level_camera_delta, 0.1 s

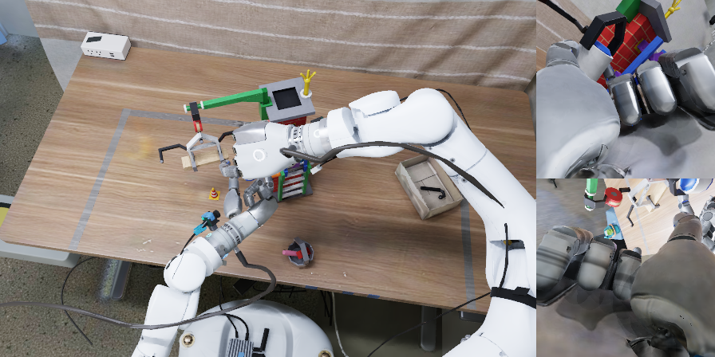R -38 718 431, -24 75 61, 97 19 14, 58, tips -56 -129 236, -53 -199 236, -20 -143 134, 1 -143 131, 21 -149 124. L -44 864 497, -15 -27 95, 99 -3 15, 36, tips -67 143 220, -67 189 220, -32 149 122, -11 151 120, 9 156 112. Camera 1116, 0 88 48, 100 0 0

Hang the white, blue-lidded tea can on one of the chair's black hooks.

R500500500500500500503i500500500m500500500 L502501511488496495464i500500500
